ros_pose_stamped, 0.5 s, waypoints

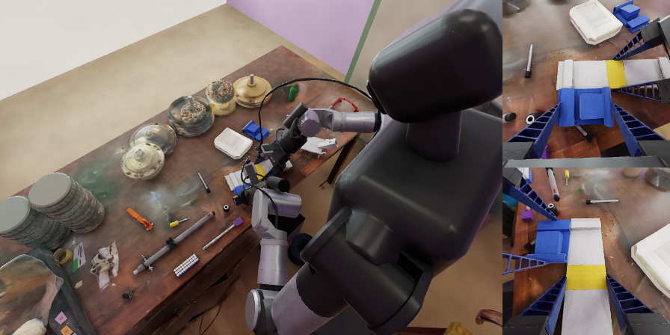R 398 -32 15, 26 66 -71, 93 -36 0, 70. L 360 60 36, 60 -25 -76, -38 -93 0, 96. Camera 49 386 910, 37 -39 -85, -72 -69 0
right_pose: {position: {x: 0.3976, y: -0.0321, z: 0.0147}, orientation: {x: -0.761, y: -0.523, z: -0.318, w: 0.215}}
right_gripper: {position: 0.0699}
left_pose: {position: {x: 0.3598, y: 0.0601, z: 0.0364}, orientation: {x: 0.921, y: -0.180, z: 0.337, w: 0.068}}
left_gripper: {position: 0.0961}

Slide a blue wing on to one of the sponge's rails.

right_pose: {position: {x: 0.3970, y: -0.0311, z: 0.0147}, orientation: {x: -0.761, y: -0.523, z: -0.317, w: 0.217}}
right_gripper: {position: 0.0281}
left_pose: {position: {x: 0.3582, y: 0.0612, z: 0.0396}, orientation: {x: 0.921, y: -0.180, z: 0.338, w: 0.069}}
left_gripper: {position: 0.0556}
